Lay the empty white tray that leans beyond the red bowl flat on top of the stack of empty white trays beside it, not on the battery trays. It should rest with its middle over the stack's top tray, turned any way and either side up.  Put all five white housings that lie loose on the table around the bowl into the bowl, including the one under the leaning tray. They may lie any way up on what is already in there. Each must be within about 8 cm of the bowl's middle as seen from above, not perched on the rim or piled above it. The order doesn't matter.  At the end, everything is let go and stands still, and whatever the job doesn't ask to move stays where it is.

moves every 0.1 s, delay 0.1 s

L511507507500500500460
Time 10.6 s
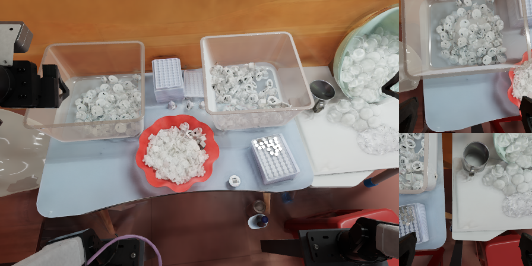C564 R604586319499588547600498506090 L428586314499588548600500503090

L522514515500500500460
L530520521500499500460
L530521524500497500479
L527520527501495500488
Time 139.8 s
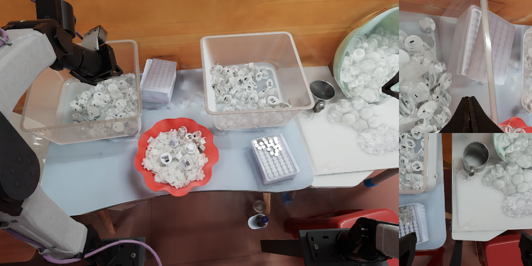C564 R604586319499588547600498506090 L448623359538581544590456505000

L499535517502502494500
L501530512501502494500
L505529508500502494500
L507525507500502495500
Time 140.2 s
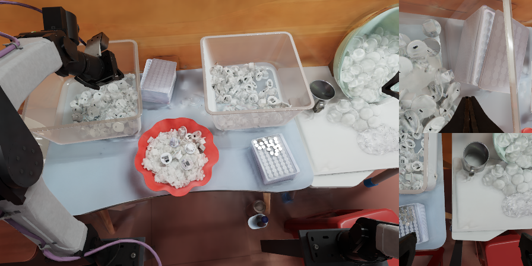C564 R604586319499588547600498506090 L446631362538581545589455505000

L508522506500502495500
L510523504498502494500
L511523503498502494500
L512522502498502494500
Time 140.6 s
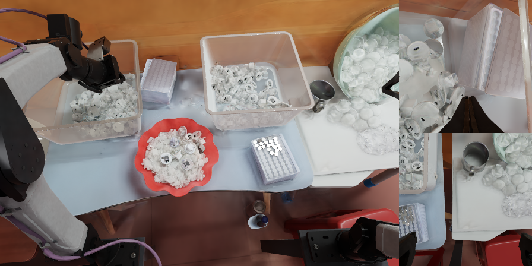C564 R604586319499588547600498506090 L445635362538581546589455505000

L511520501497502494500
L510518501497502494500
L510518500497502494500
L511519498496502494500
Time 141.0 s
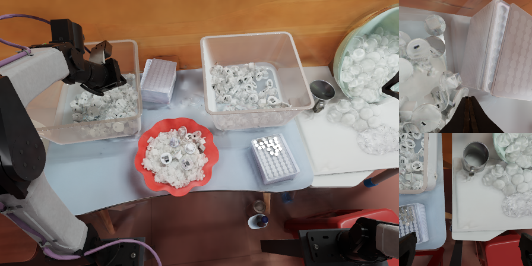C564 R604586319499588547600498506090 L445638362538581545589455505000

L512520497495502494500
L512518498495502494500
L511516498496502494500
L511514499497502494500
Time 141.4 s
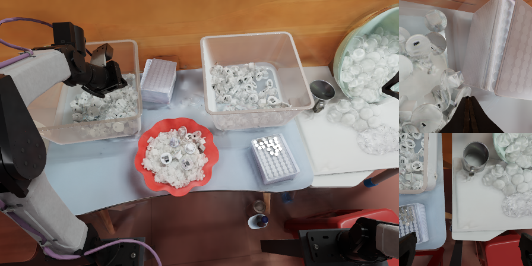C564 R604586319499588547600498506090 L446640362538581544589455506000

L511513499497502494500
L511512500497502494500
L511511500497502494500
L510510500498502495500
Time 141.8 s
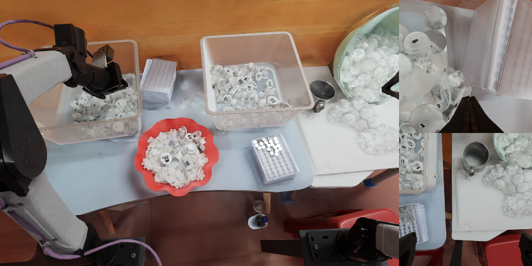C564 R604586319499588547600498506090 L447642361539581542588454506000

L507504500499501497500
L504499501
L502499501
hold
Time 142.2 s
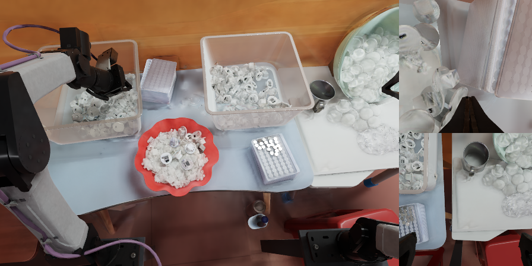C564 R604586319499588547600498506090 L448643361542581541587451506000

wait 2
L500500503
L501501505
L501501506
L502500509
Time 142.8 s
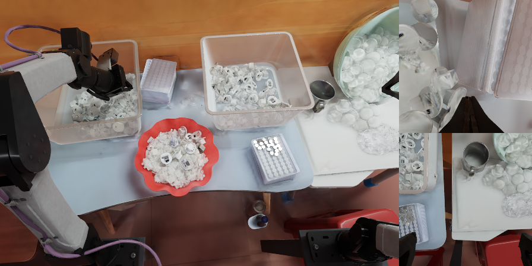C564 R604586319499588547600498506090 L449644361543581540587451506000

L502497512
L502496513
L502495513
L501496512
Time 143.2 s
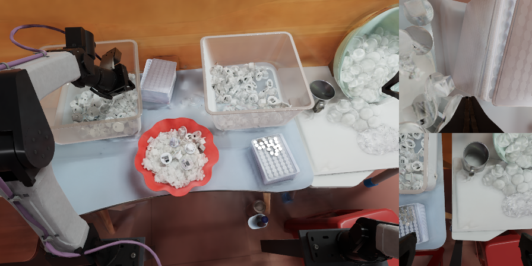C564 R604586319499588547600498506090 L451645363543581540587450506000

L500496511
L502496507
L503497503
L503497502
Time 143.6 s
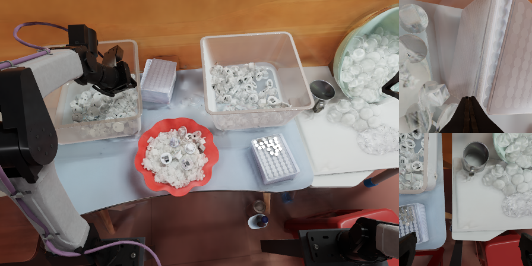C564 R604586319499588547600498506090 L452644365543580541587450506000

L505497502
L507497502
L507496502
L510496501
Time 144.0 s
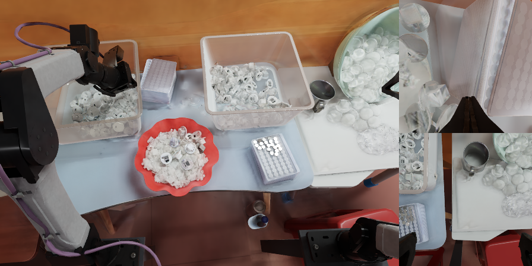C564 R604586319499588547600498506090 L452645365542581541587451508000

L513496501
L513495500
L515495500
L515495499
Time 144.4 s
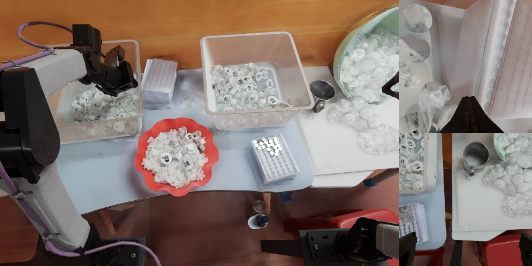C564 R604586319499588547600498506090 L453645365541582541588452508000

L513495499
L512494499502502499500
L510494499501502499500
L509493499501502499500
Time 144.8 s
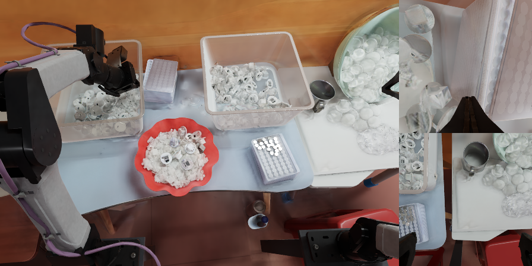C564 R604586319499588547600498506090 L454645366540582541588453509000

L509493498501503499500
L509493498501503499500
L509493499501502499500
L507494499
L505494499
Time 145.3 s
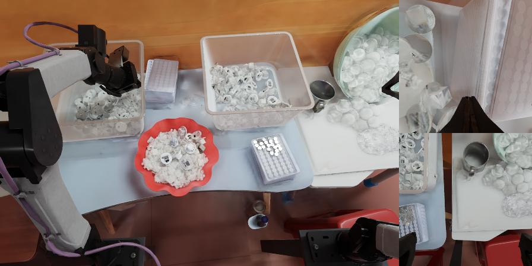C564 R604586319499588547600498506090 L456645365541582541588452507000

L501494499
L499495500
L499495500
L499497500
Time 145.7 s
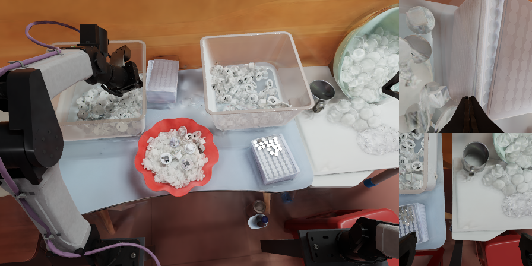C564 R604586319499588547600498506090 L457644365542581541587452506000

L498498500
hold
L498501500
L498501500
hold
L498501500
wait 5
L501501500
L504501500
L507500500
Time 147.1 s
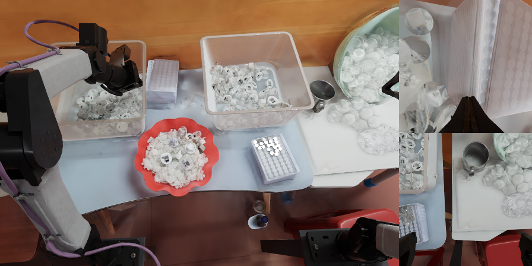C564 R604586319499588547600498506090 L457644365542581541587451506000

L509500501
L509500501
L511500501
L514500501
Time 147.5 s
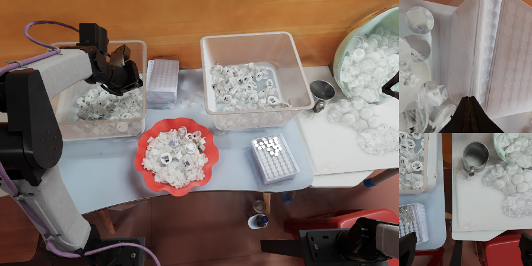C564 R604586319499588547600498506090 L457644365542581541587451508000

L513500501
L511501501
L509501502
L507501502
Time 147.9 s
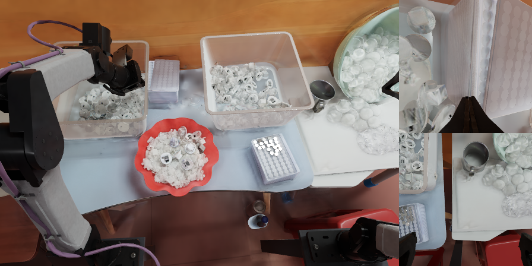C564 R604586319499588547600498506090 L459643365542581541587451508000

L507501502
L507501502
L507501502
L505501502
L502501501
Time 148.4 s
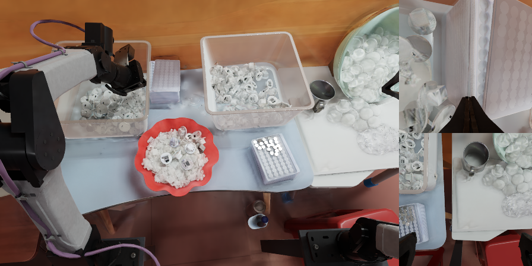C564 R604586319499588547600498506090 L461643365542581541587452507000

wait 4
L501501502
L503502504
L504501505
L506501507
L505502505
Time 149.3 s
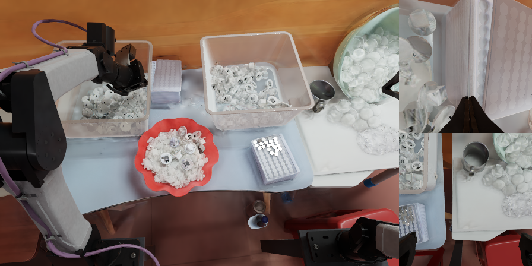C564 R604586319499588547600498506090 L461643365542581541587452507000

L505503503499501500500
L497502497496501502500
L489500491493501503500
L483489486490500508500
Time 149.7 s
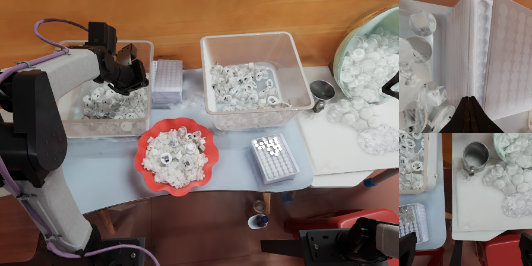C564 R604586319499588547600498506090 L462643365542582540588452507000

L478478483489499513500
L477465487491496517500
L479455489493495520500
L491452495497495521500
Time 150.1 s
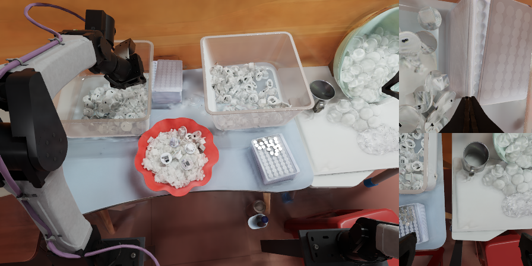C564 R604586319499588547600498506090 L460635364534587535592461509000

L501452500500494522500
L510468504502494520500
L515482508503494517500
L505497507501493513500
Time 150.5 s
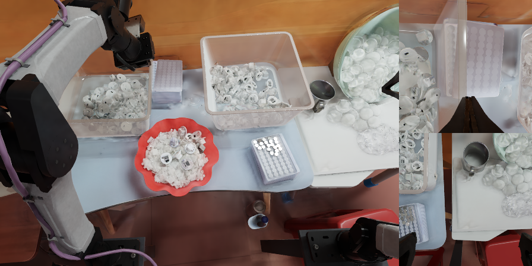C564 R604586319499588547600498506090 L470620367522589541596474505000

L503512510501494511500
L506524513501495509500
L503525514501495508500
L498531511500497506500
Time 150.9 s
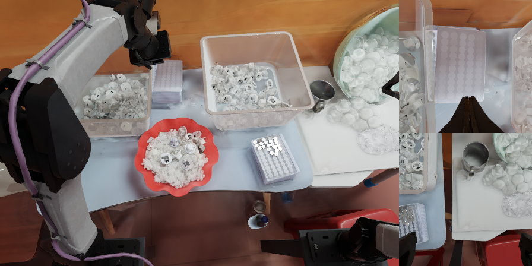C564 R604586319499588547600498506090 L477622369518588544598479504000

L492536506499499505500
L482536502497498505500
L477532499495498506500
L473521500496498505500
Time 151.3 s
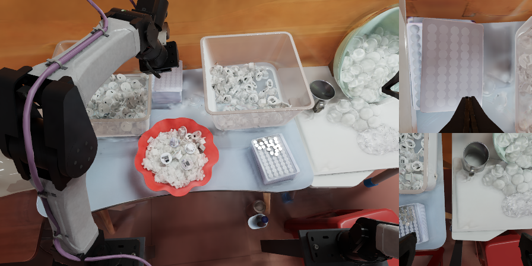C564 R604586319499588547600498506090 L479629368517589542598480503000

L470516500497498505500
L469514498497498505500
L470511497498498505500
L472505497499498504500
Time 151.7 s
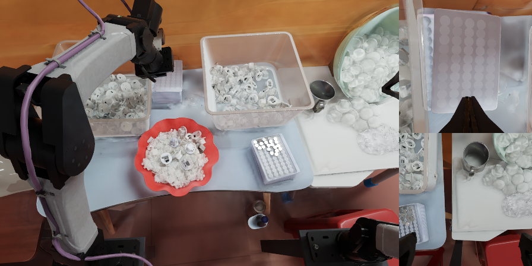C564 R604586319499588547600498506090 L475634367516591539598481504000

L472501497500498503500
L472496498501497503500
L471495497501497504500
L470497496499495505500
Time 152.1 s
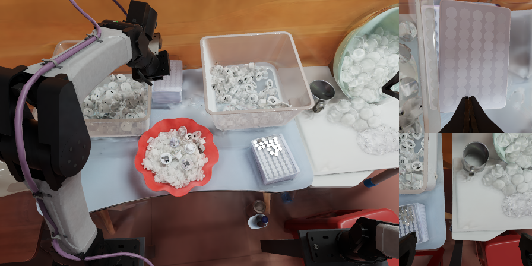C564 R604586319499588547600498506090 L473634366518590539598479502000

L470499495497495506500
L474498492495494507500
L479496488494494507500
L483487485493494507500
